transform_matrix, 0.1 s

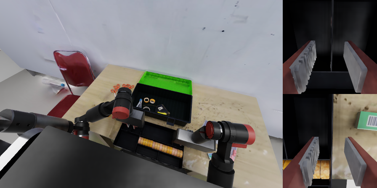R 320 -132 55, 14 0 -99, 0 -100 0, 29. L 334 158 49, 1 0 -100, 0 -100 0, 30. Base. Head 18 52. Camera 106 18 660, 59 20 -78, 30 -95 -1
right matrix: 0.990 -0.005 0.141 0.320 -0.004 -1.000 -0.004 -0.132 0.141 0.003 -0.990 0.055; gripper: 0.029
left matrix: 1.000 -0.002 0.007 0.334 -0.002 -1.000 -0.001 0.158 0.007 0.001 -1.000 0.049; gripper: 0.030
base: 0.000 0.000 0.000
head: 0.314 0.908

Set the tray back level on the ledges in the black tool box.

right matrix: 0.990 -0.008 0.139 0.319 -0.008 -1.000 -0.002 -0.132 0.139 0.001 -0.990 0.051; gripper: 0.028
left matrix: 1.000 0.000 0.007 0.334 0.000 -1.000 -0.003 0.157 0.007 0.003 -1.000 0.046
head: 0.314 0.906
